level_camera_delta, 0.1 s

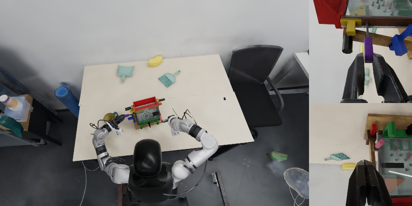R 74 949 417, -19 79 59, -95 0 -30, 0. L -210 941 422, 71 11 70, 7 97 -23, 12. Camera 1110, -2 88 48, 100 2 0

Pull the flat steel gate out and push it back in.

R500500500500500500500 L495499499500499500488
